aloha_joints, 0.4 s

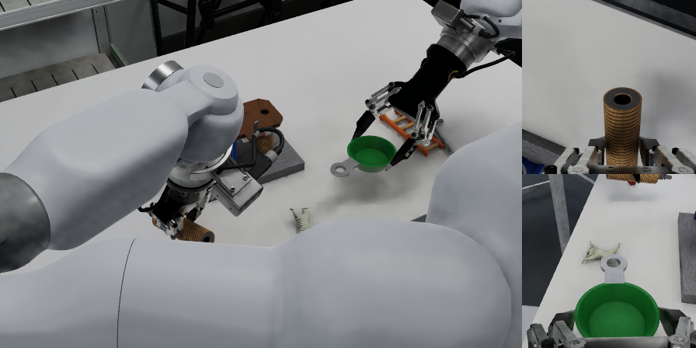R joints 8 31 -58 76 48 10 -71, 465 -156 60, -11 81 -58, 99 14 0, 75. L joints -34 -35 77 -117 25 -2 64, 471 166 60, 37 -5 -93, -29 94 -17, 30. Camera -211 454 807, 64 -39 -66, -52 -85 0
[-0.591, -0.613, 1.341, -2.050, 0.428, -0.035, 1.114, 0.34, 0.145, 0.549, -1.004, 1.322, 0.832, 0.168, -1.237, 0.86]

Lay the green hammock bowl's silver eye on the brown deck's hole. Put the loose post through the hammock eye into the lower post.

[-0.537, -0.464, 1.229, -1.872, 0.021, -0.314, 0.840, 0.00, 0.174, 0.596, -0.989, 1.272, 0.852, 0.116, -1.230, 0.39]
